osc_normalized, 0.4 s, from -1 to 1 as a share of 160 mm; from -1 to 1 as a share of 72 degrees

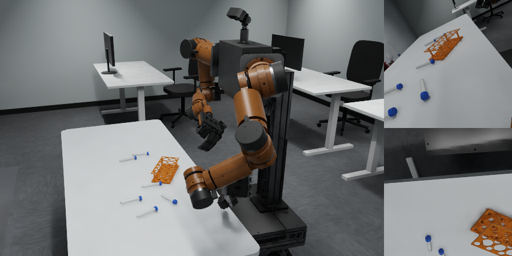R 244 35 105, 34 -10 -93, -67 -72 -16, 42, tips -95 -76 147, -97 -117 151, -75 -136 149, -37 -90 43, -19 -109 35. L 283 468 60, 36 -69 -63, -82 -56 14, 42, tips -95 77 146, -98 119 151, -74 136 148, -37 91 42, -19 109 35. Base. Head 0 60. Camera 788 1773 886, -24 -91 -34, -97 26 0

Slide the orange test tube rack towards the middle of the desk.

[0.000, 0.000, 0.000, 0.000, 0.000, 0.000, 0.45, 0.000, 0.000, 0.000, 0.000, 0.000, 0.000, 0.000, 0.000, 0.000, 0.000, 0.000, 0.000, 0.000, 0.000, 0.000, 0.000, 0.000, 0.000, 0.000, 0.000, 0.000, 0.45, 0.000, 0.000, 0.000, 0.000, 0.000, 0.000, 0.000, 0.000, 0.000, 0.000, 0.000, 0.000, 0.000, 0.000, 0.000, 0.123, -0.007, -0.002, 0.000, 0.000]
